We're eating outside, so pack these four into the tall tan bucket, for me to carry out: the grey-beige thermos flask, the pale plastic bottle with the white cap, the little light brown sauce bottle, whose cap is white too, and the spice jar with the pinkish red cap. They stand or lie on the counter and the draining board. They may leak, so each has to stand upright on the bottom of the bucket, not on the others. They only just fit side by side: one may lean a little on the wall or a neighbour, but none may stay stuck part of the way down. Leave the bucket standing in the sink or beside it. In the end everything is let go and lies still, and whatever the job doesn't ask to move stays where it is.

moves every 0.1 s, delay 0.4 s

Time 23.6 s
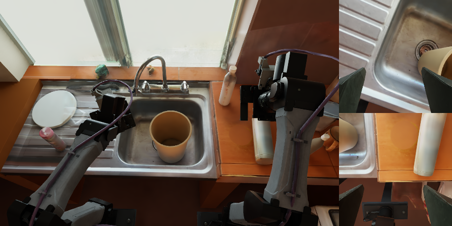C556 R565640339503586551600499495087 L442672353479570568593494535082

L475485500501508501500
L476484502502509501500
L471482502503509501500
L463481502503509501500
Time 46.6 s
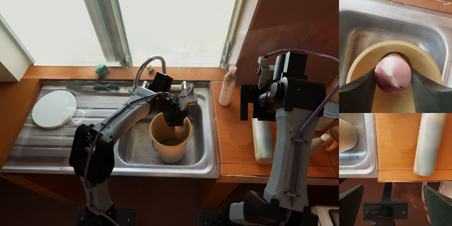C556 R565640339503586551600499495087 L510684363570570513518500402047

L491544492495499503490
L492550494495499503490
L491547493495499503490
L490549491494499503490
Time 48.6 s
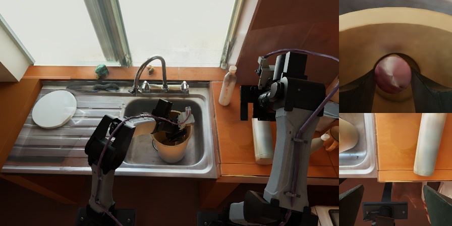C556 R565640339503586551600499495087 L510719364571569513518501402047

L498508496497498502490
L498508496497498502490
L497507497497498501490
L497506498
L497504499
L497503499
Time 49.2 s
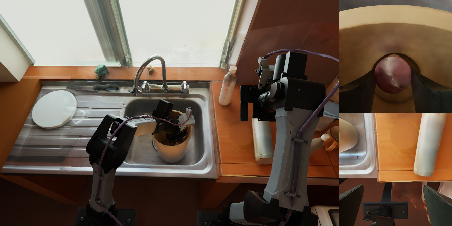C556 R565640339503586551600499495087 L511721363571570513518500402047

L498502499
L498502499
L498502499
L499502498
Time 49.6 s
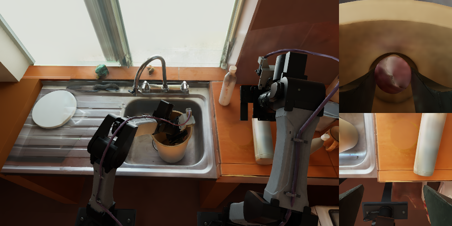C556 R565640339503586551600499495087 L510722363570570513519499402047

L499502498
L499502498
L499501498
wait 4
L500500500500500500514
L500500500500500500514
L500500500500500500512
hold
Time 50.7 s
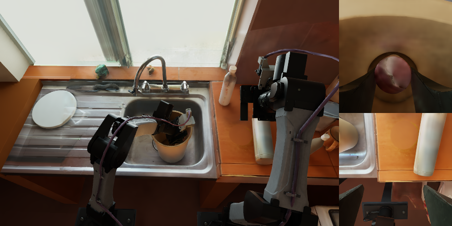C556 R565640339503586551600499495087 L510723363570571512519498402047

hold
hold
L500485500
L500470500
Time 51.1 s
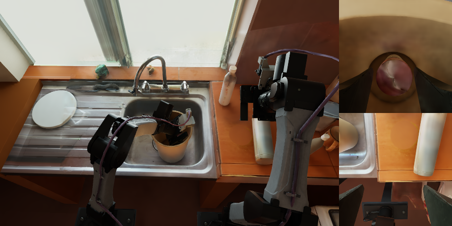C556 R565640339503586551600499495087 L510723363570571512519498402060

L502447502
L507421512506500497500
L510427519510500495500
L510424519511500495500
L505427510506500497500
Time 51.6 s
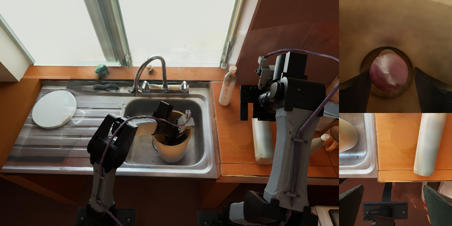C556 R565640339503586551600499495087 L508723359567574507519492402060

L502421506505499497524
L501410507508497495524
L502428507509497494514
L495433497508493493500
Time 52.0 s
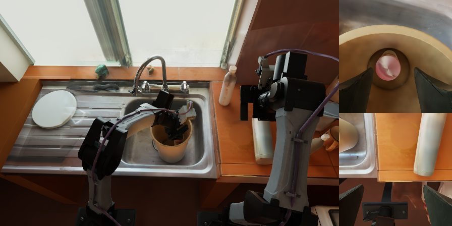C556 R565640339503586551600499495087 L509706360567574508519493402060

L486438483503489493500
L479434473501485492500
L474433469500482492500
L471437469498481492500
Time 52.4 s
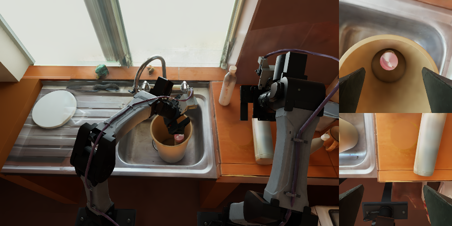C556 R565640339503586551600499495087 L509687361569572511520495402084

L471443469496480492500
L471446469496480493500
L471446469496480493500
L471444470497479492500
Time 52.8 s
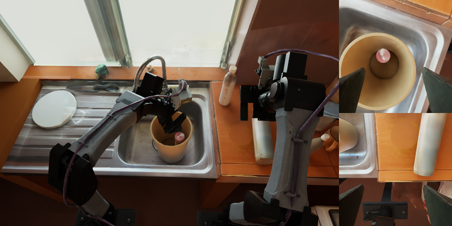C556 R565640339503586551600499495087 L504667352573565521531495405084

L471439473499479491500
L472432474501479491500
L472430473502479491500
L472432473502479491500
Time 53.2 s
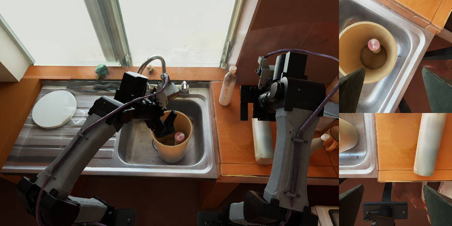C556 R565640339503586551600499495087 L496651341573562530547487412084

L471435473501479491500
L474445478501481492500
L478453483502483493500
L484471490502488495500
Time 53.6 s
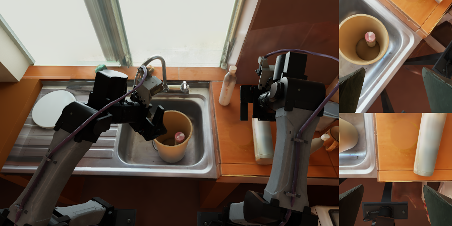C556 R565640339503586551600499495087 L488633331570558540560481423084

L489482496502492497500
L492490499502494499500
L493491500502495499500
L493491500502496499500
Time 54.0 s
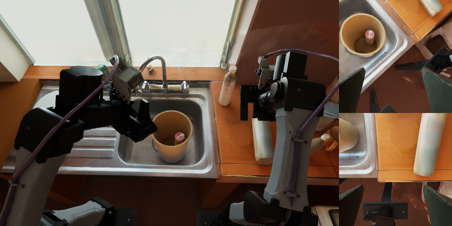C556 R565640339503586551600499495087 L481618324568554550570476432084

L494491499503497499500
L495493499502497500500
L496496499
L497497499
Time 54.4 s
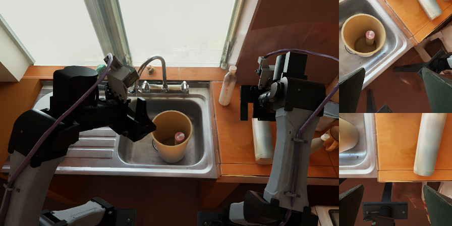C556 R565640339503586551600499495087 L480617323567553552572474435084

L499499499
hold
hold
hold
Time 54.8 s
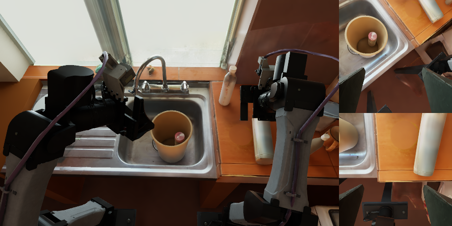C556 R565640339503586551600499495087 L479615324565552555573475437084

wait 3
R513503499501502500469
R526505498503504500469
R537508497504505499483
R538508494504503499500
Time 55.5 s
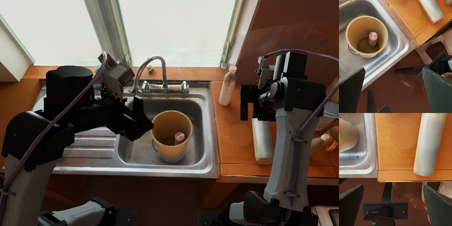C556 R565640339503586551600499495087 L479615323565552555574475437084

R537507494505502499500
R537507494506501499500
R536507494506501499500
R536507495506501500500
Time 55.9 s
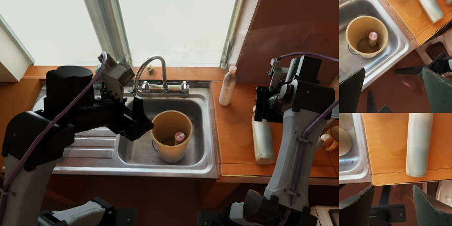C556 R575643339508585552599499487056 L479615323565552555574475437084

R535506495506501500500
R536508496505501500500
R537510498505501500500
R538513499504501501500
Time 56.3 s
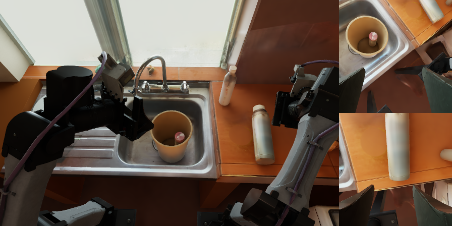C556 R590646337514582556598498479056 L479615323565552555574475437084

R538516499504501502500
R538516500504501502500
R538515500504502501500
R534514500504501501500
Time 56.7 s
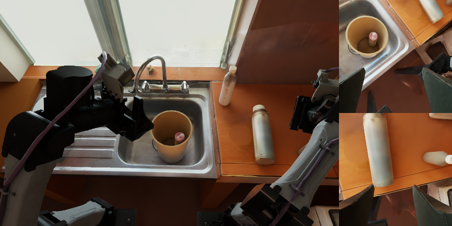C556 R604646335520577560596497473056 L479615323565552555574475437084

R529513499503501502500
R523512500503500502500
R516509501503499502500
R513506502503499501500
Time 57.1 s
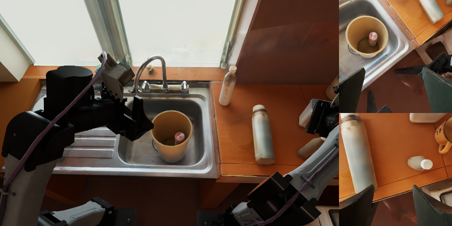C556 R618649333524574563594497467056 L479615323565552555574475437084

R512505501
R512505501502500501500
R512505501
R511502502
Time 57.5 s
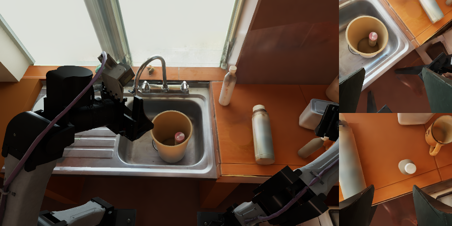C556 R626652332526573564593498464056 L479615323565552555574475437084

R511501502503500500500
R512499503503500499500
R510498502503500499500
R507499502
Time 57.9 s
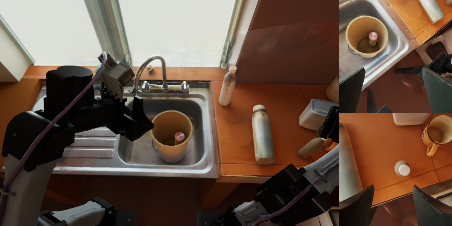C556 R629654332526572564593500463056 L479615323565552555574475437084

R506499502
R505498503
R504498503
R504497503
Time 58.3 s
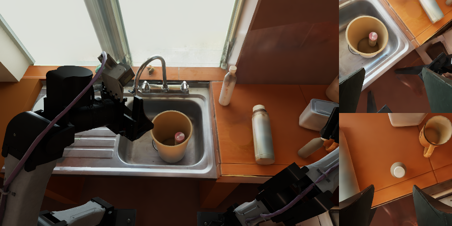C556 R631655332527572564592499462056 L479615323565552555574475437084

R504497503
R503497502
R502497501
R501497501
R501498501
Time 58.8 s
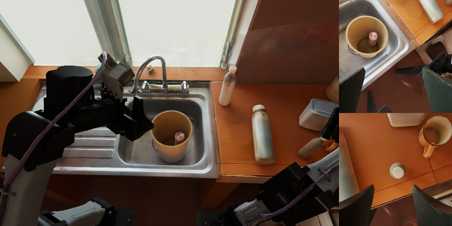C556 R632655332527572565592500462056 L479615323565552555574475437084

hold
hold
hold
hold
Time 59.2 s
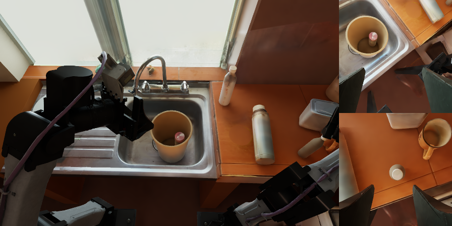C556 R632654332527571566593500462056 L479615323565552555574475437084

R502509501
R504517503
R502524502
R497530500497500505500
R497528501497500504500
R497527501498500504500
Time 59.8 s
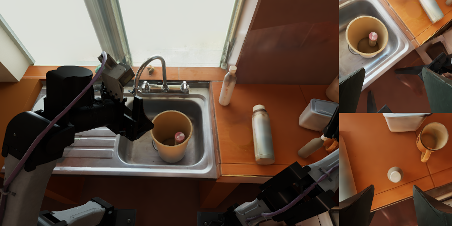C556 R634653333529569567593498462056 L479615323565552555574475437084

R495526501497500504500
R494525501497500505500
R494523501497500504500
R495523501498500504500
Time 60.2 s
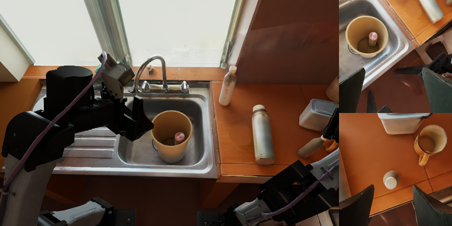C556 R636658334529568567593497462056 L479615323565552555574475437084

R495523500497500504500
R494523500497500504500
R493521500497500504500
R493519499497501504500
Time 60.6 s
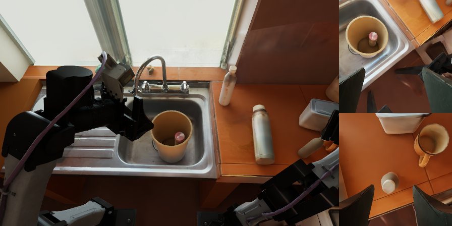C556 R637661335529568567593497462056 L479615323565552555574475437084

R493516499498501504500
R492515499497500504500
R492514499497500504500
R492514499497500504500
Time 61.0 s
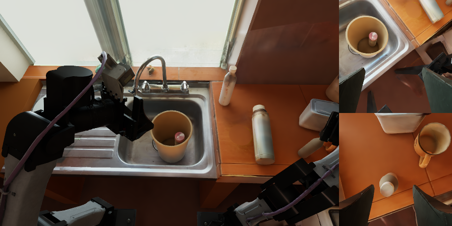C556 R638664335529568567593497462056 L479615323565552555574475437084

R493512499498500504500
R494508500498500503500
R496504501
R498502501
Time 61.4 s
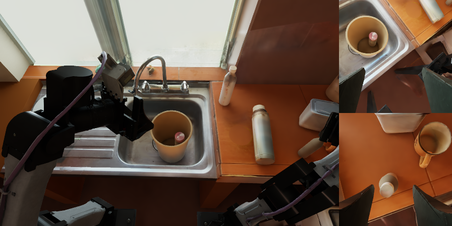C556 R637665335529568567593498462056 L479615323565552555574475437084

hold
hold
hold
hold
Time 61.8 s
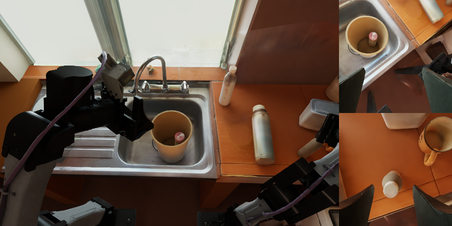C556 R636667335527570566593500463056 L479615323565552555574475437084

hold
R500500500500500500460
R500499500500500500460
R500499500500500500461
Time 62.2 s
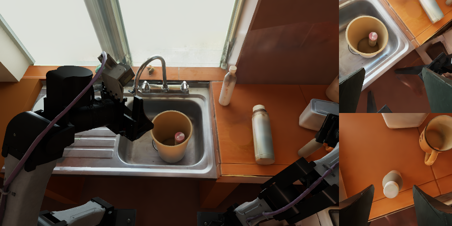C556 R636668335527571566593500463056 L479615323565552555574475437084

R500499500500500499480
R500499500500500499481
R500499500500500500481
hold
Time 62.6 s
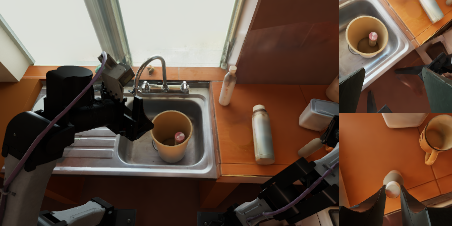C556 R636668335527571566593500462020 L479615323565552555574475437084

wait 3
R500484500
R500468500
R500446502502499498490
R502427506504498494490
R485425510506493493490
R469434514506488493490
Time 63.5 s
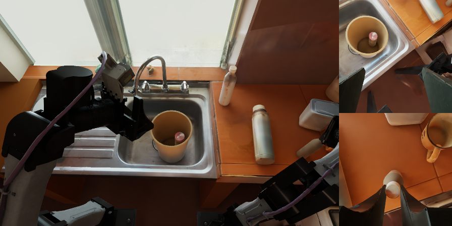C556 R634667334524573564593503462020 L479615323565552555574475437084

R454446515505483495490
R448449517505480495490
R452456516507481494490
R457463515507482494490
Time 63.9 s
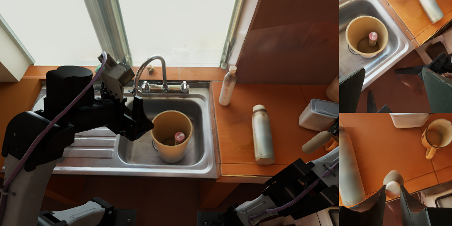C556 R630649334522574564593503464020 L479615323565552555574475437084

R458471511506483496490
R470472507507487495490
R468476508508487495490
R462478507507486496490
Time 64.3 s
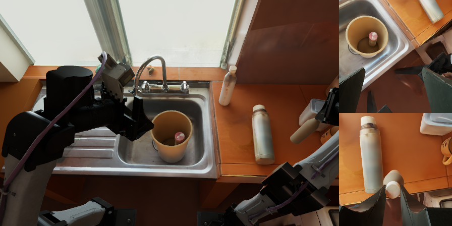C556 R614638339510574566598504480020 L479615323565552555574475437084

R452478507507484496490
R461480502507487496490
R462486501507487497490
R460492503506487498490
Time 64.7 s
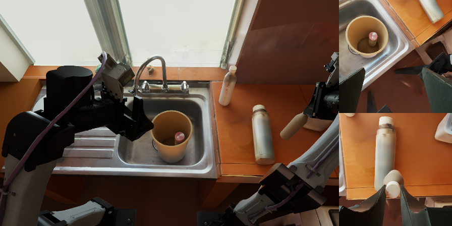C556 R604635343502574567600504493020 L479615323565552555574475437084

R454495506506484498490
R465493504506488499490
R465492502506489499490
R462493504506488499490
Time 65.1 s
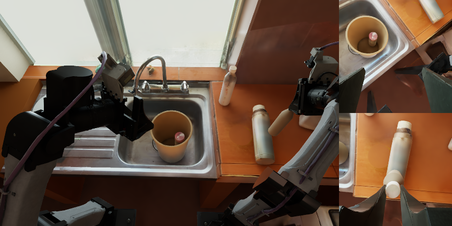C556 R592633345494574568600503505020 L479615323565552555574475437084

R454495504506485499490
R466493502506489499490
R467493501505490500490
R464494503505490500490
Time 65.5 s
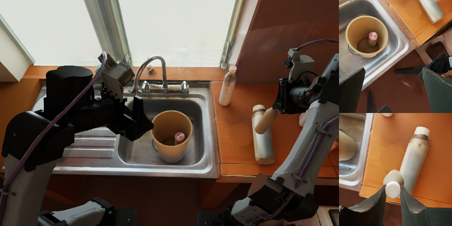C556 R580635348486573566598503519020 L479615323565552555574475437084

R456496504505488500490
R468495501505491500490
R470494500505492500490
R467494501505491500490
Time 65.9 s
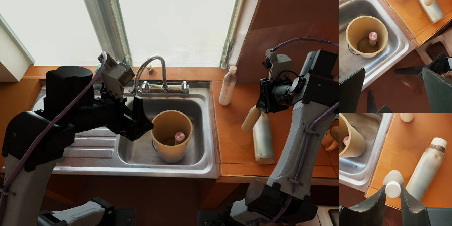C556 R568637351476573564595502532020 L479615323565552555574475437084

R458496503505488500490
R469495501504492501490
R470494501504492501490
R468495502505491501490
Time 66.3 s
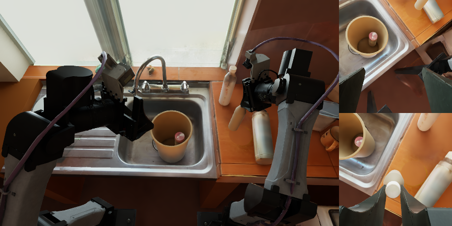C556 R556639353469573561590502544020 L479615323565552555574475437084

R459497504504488501490
R470498502503491501490
R471498504503492501490
R468500508502491501490
